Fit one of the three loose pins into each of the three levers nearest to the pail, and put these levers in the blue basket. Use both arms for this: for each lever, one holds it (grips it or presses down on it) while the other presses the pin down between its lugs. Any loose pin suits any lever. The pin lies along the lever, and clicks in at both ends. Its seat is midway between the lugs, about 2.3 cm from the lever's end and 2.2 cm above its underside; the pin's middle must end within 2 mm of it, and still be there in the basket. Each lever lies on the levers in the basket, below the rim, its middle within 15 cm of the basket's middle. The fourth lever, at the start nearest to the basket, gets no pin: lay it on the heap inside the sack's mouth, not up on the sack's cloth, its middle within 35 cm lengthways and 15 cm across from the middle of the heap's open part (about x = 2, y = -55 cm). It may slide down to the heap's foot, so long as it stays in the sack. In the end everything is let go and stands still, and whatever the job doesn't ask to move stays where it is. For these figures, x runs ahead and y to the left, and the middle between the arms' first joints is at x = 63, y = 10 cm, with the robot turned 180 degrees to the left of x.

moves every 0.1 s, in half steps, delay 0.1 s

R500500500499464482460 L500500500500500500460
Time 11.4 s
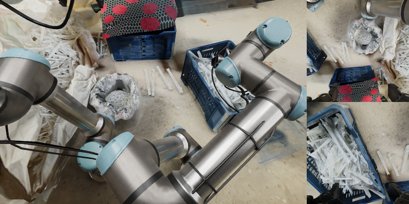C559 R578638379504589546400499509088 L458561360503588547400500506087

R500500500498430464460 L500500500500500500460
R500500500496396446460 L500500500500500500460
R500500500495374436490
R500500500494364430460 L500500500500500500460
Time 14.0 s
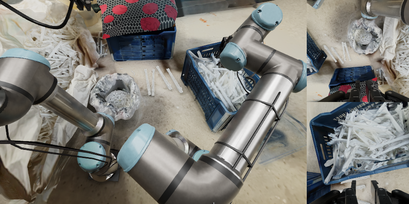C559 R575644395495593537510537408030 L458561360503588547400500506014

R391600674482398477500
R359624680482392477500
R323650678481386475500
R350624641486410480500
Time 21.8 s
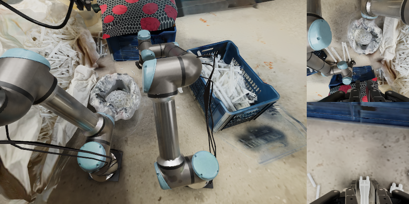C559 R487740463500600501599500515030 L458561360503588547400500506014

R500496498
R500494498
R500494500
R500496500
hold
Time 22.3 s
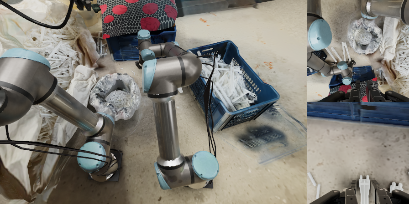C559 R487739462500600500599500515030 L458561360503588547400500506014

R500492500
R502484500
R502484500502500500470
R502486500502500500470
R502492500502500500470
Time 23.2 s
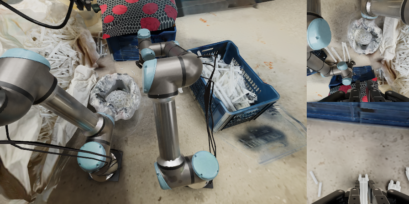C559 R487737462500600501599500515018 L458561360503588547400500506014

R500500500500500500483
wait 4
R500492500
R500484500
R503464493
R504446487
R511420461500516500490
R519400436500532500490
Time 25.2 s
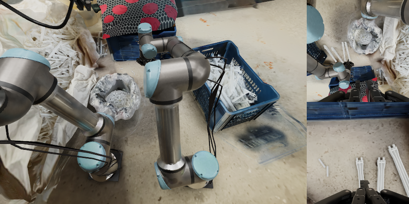C559 R490722454500600501600500502000 L458561360503588547400500506014

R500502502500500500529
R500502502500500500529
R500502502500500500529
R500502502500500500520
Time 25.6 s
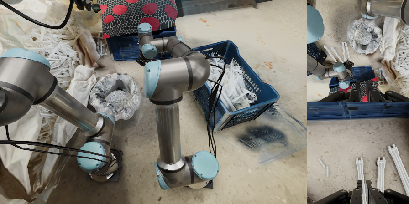C559 R490722454500600501600500502017 L458561360503588547400500506014

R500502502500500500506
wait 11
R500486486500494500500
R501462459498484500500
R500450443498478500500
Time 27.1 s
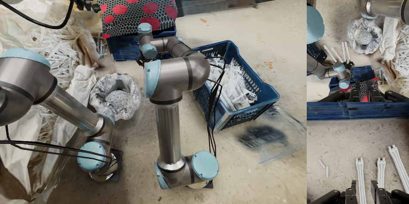C559 R490722454500600501600500502030 L458561360503588547400500506014

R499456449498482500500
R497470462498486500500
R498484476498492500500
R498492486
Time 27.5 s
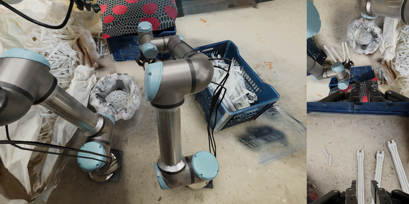C559 R490717448500600500600500510030 L458561360503588547400500506014

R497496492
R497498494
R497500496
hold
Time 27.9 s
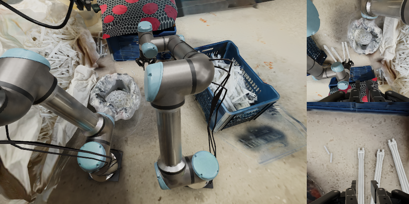C559 R490717447500600500599500511030 L458561360503588547400500506014

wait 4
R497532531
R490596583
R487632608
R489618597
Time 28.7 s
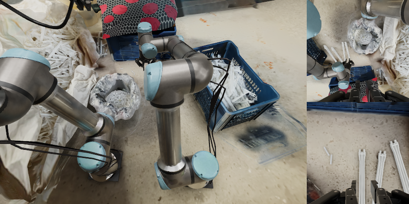C559 R489720450500600499599500511030 L458561360503588547400500506014

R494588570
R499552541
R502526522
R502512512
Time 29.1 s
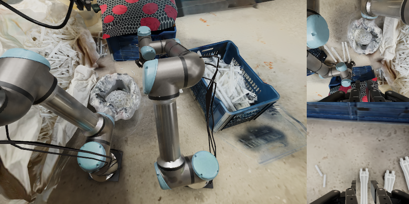C559 R488732459500600499599500511030 L458561360503588547400500506014

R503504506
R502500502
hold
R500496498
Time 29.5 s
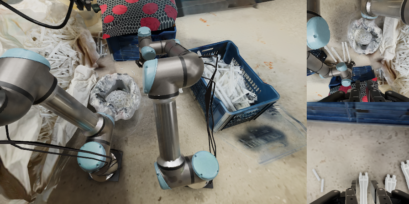C559 R488734461500600500599500511030 L458561360503588547400500506014

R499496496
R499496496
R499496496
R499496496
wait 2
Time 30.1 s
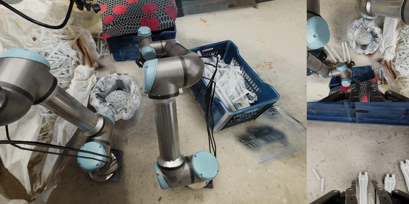C559 R488733461500600500599500511030 L458561360503588547400500506014

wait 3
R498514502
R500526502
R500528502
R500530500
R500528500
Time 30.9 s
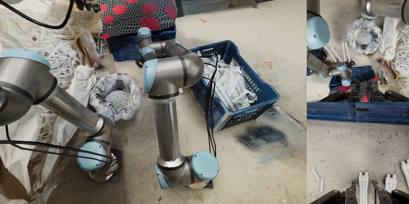C559 R488735461500600500599500511030 L458561360503588547400500506014

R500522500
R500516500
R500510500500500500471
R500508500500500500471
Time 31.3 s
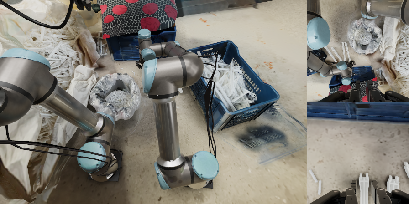C559 R488737461500600500599500511030 L458561360503588547400500506014

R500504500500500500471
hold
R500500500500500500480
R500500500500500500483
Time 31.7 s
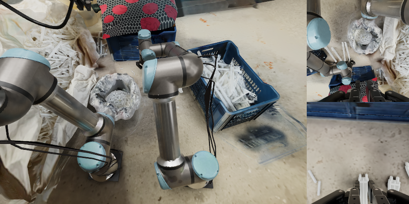C559 R488738461500600500599500511018 L458561360503588547400500506014

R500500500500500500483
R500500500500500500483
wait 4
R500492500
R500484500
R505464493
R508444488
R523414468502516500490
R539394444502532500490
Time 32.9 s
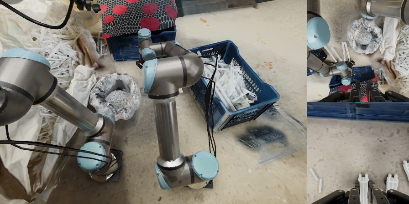C559 R488735460500600499599500511018 L458561360503588547400500506014

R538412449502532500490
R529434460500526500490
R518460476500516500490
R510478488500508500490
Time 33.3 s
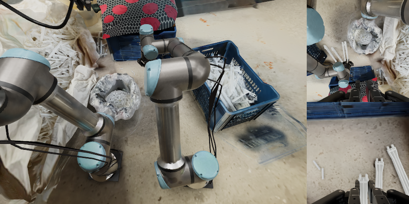C559 R492725454500600500600500500018 L458561360503588547400500506014

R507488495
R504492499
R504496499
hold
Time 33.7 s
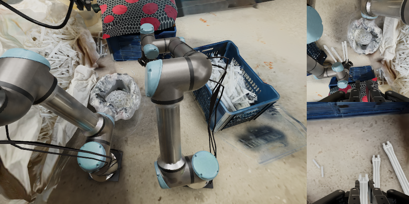C559 R493723453500600500600500497018 L458561360503588547400500506014

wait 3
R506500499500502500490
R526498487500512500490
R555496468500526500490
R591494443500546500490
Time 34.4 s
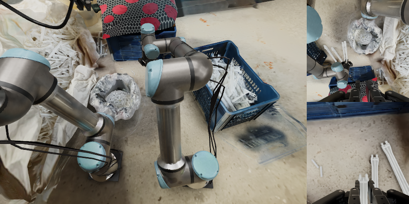C559 R494723452500600500600500496018 L458561360503588547400500506014

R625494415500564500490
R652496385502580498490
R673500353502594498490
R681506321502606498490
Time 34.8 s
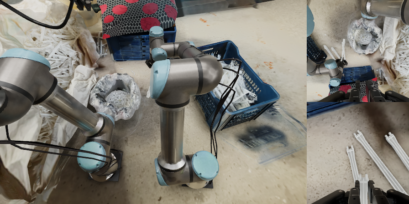C559 R508722443500600500596500472018 L458561360503588547400500506014

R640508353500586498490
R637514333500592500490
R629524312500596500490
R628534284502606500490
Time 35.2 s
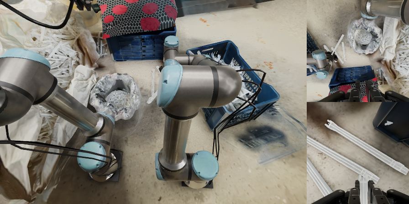C559 R527723424501600500578499437018 L458561360503588547400500506014

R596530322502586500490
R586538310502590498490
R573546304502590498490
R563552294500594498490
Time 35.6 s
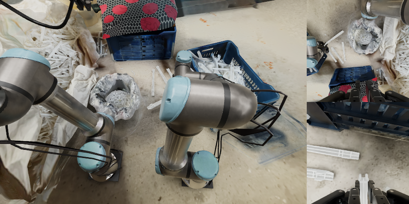C559 R540726401501600500548500412018 L458561360503588547400500506014

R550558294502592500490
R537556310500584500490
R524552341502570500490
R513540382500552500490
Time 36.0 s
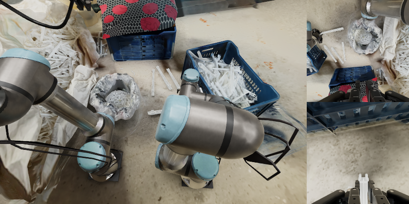C559 R547732377502600500512500401018 L458561360503588547400500506014

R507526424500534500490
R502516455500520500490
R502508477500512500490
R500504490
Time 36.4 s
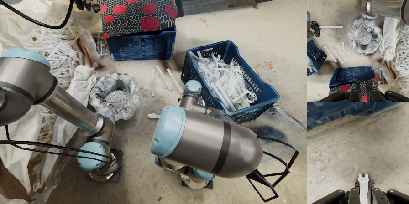C559 R549736366502600500495500400018 L458561360503588547400500506014

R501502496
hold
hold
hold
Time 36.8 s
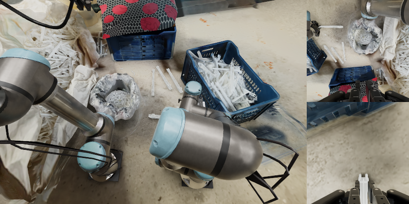C559 R549737365502600500493500400018 L458561360503588547400500506014

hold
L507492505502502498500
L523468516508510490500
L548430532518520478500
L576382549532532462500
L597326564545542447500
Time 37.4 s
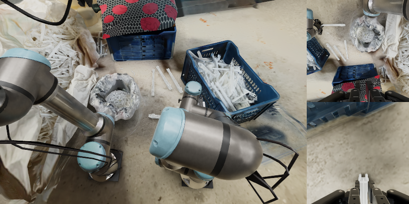C559 R549737365502600500492500400018 L460558362508587549401503510014

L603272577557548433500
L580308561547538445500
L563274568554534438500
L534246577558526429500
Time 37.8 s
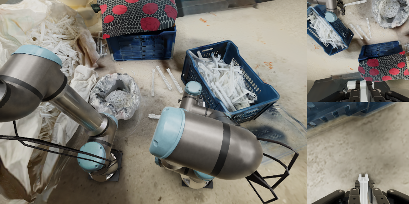C559 R549737365502600500492500400018 L472536370536570561407522530014

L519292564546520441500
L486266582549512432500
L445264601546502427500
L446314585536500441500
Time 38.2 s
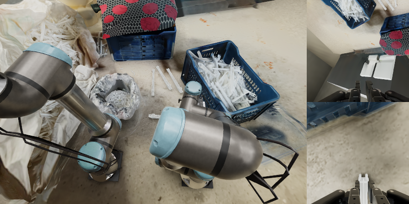C559 R549737365502600500493500400018 L475508378558543569419538545014

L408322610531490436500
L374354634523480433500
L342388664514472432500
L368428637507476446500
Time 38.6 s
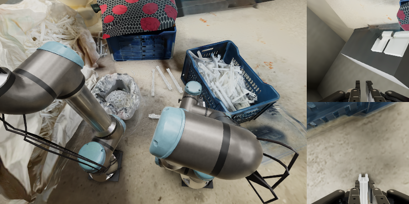C559 R549737365502600500493500400018 L465485391564515575430552550014

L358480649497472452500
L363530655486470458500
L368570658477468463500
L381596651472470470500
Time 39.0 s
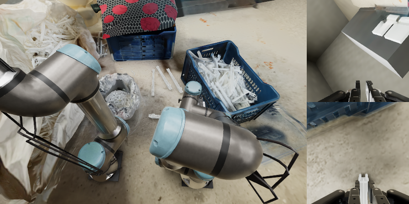C559 R549737365502600500493500400018 L448479409557501582438566542014

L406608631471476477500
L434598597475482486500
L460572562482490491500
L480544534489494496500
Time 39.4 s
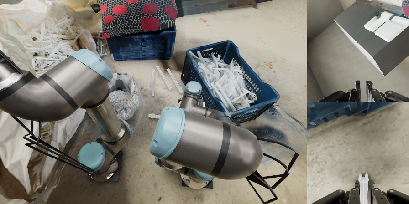C559 R549737365502600500493500400018 L435490426548504588442577528014

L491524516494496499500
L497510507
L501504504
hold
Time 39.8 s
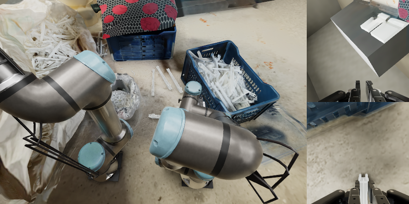C559 R549737365502600500493500400018 L433494429546507588443578524014

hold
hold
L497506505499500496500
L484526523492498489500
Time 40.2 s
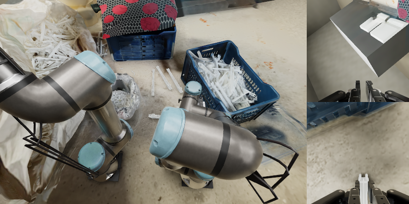C559 R549737365502600500493500400018 L433494429546507589442578523014

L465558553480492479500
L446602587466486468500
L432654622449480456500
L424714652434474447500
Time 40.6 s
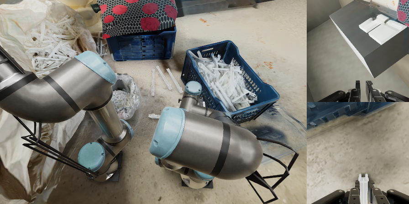C559 R549737365502600500493500400018 L430500434544510589447583516014

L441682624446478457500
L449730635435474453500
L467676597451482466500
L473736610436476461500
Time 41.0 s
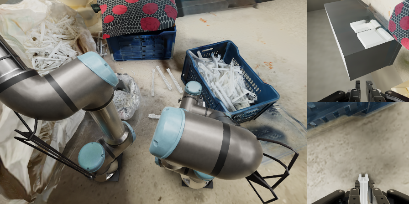C559 R549737365502600500493500400018 L422526452538526589467593487014

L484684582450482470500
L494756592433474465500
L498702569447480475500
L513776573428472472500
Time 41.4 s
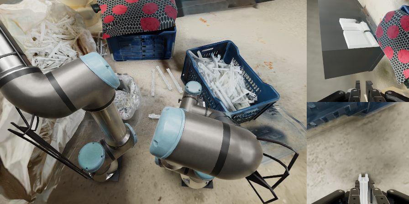C559 R549737365502600500493500400018 L420548461535540585479592466014

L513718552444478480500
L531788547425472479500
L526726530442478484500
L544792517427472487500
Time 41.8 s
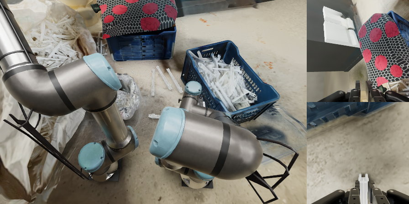C559 R549737365502600500493500400018 L422577469531558575493580441014

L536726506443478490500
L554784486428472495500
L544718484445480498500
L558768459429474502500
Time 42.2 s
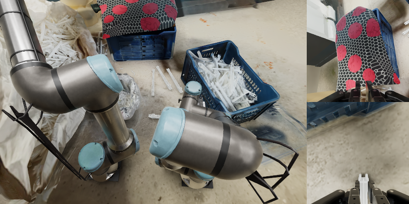C559 R549737365502600500493500400018 L427607470527575560503562421014

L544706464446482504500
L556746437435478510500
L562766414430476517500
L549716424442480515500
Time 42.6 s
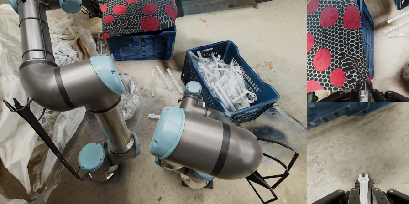C559 R549737365502600500493500400018 L433636465522589541510540409014

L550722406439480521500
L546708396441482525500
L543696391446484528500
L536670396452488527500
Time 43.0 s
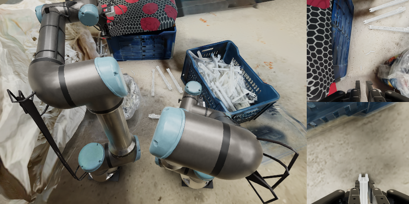C559 R549737365502600500493500400018 L440663455511598518515516403014

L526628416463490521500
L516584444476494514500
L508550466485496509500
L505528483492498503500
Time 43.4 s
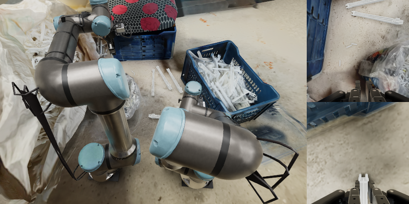C559 R549737365502600500493500400018 L443679444501600502518502402014

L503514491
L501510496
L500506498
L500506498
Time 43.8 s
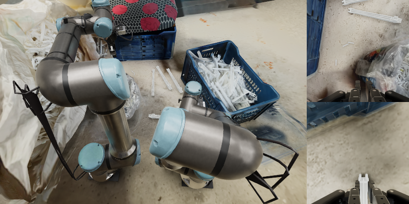C559 R549737365502600500493500400018 L444681443500600500519500402014

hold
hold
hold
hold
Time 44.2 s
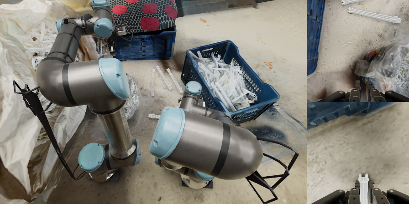C559 R549737365502600500493500400018 L444682442500600499519499402014

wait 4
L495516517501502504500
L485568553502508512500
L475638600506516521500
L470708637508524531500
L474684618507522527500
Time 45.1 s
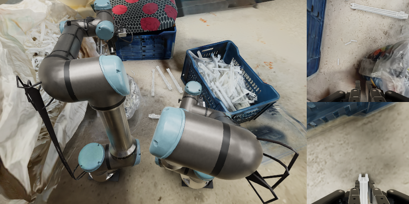C559 R549737365502600500493500400018 L442689448497600501517501401014

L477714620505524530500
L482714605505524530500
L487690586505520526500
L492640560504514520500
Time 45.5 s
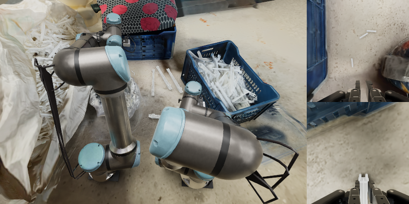C559 R549737365502600500493500400018 L439714463485599504507505400014

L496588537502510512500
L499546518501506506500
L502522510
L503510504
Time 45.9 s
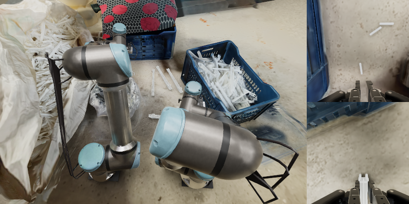C559 R549737365502600500493500400018 L438727468479598506502507400014

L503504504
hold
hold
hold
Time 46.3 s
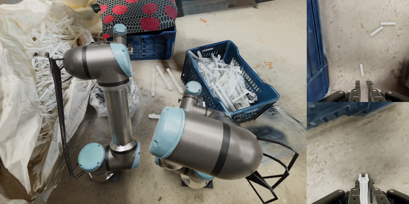C559 R549737365502600500493500400018 L438728469479597507501507400014

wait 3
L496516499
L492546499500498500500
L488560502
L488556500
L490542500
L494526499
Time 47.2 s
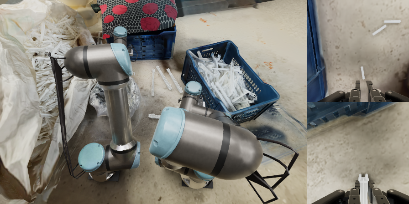C559 R549737365502600500493500400018 L437733469478597507501507400014

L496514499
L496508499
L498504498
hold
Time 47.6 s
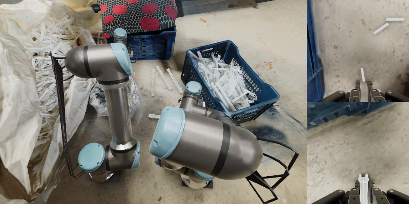C559 R549737365502600500493500400018 L437736469478597507501507400014

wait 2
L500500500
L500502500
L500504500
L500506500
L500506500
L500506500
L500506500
